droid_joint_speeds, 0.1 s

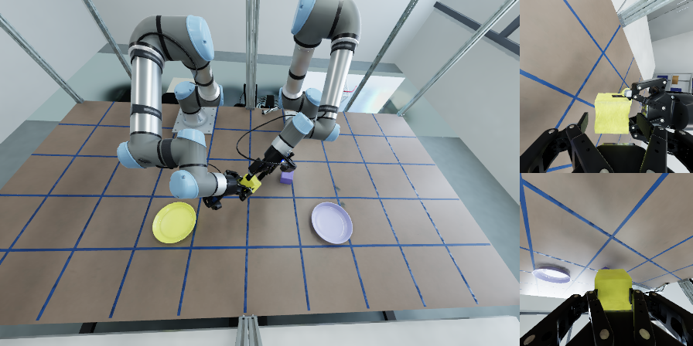R joints 98 -59 78 -86 -52 55, 562 -2 179, -41 58 -70, -82 -58 0, 52. L joints -99 -103 -120 -11 59 -55, 546 19 192, 41 -58 -70, 41 -57 71, 88. Camera 876 1 793, -52 7 -85, 1 100 7

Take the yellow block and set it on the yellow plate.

[0.00, 0.00, 0.00, 0.00, 0.00, 0.00, 0.88, 0.07, 0.17, -0.05, -0.15, -0.04, 0.07, 0.00]
